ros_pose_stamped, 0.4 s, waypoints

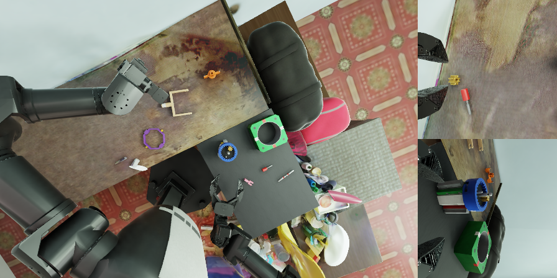R 295 -56 78, 85 46 -25, 48 -88 0, 85. L 370 552 63, 1 49 -87, -100 2 -1, 36. Camera 416 173 819, -8 -7 -99, 66 -75 0
right_pose: {position: {x: 0.2951, y: -0.0558, z: 0.0776}, orientation: {x: -0.766, y: -0.193, z: -0.593, w: 0.152}}
right_gripper: {position: 0.0849}
left_pose: {position: {x: 0.3701, y: 0.5518, z: 0.0628}, orientation: {x: -0.679, y: 0.688, z: 0.176, w: 0.184}}
left_gripper: {position: 0.0360}

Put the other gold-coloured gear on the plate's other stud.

right_pose: {position: {x: 0.2951, y: -0.0557, z: 0.0776}, orientation: {x: -0.767, y: -0.193, z: -0.593, w: 0.152}}
right_gripper: {position: 0.0847}
left_pose: {position: {x: 0.3580, y: 0.5607, z: 0.0556}, orientation: {x: -0.684, y: 0.682, z: 0.182, w: 0.183}}
left_gripper: {position: 0.0368}
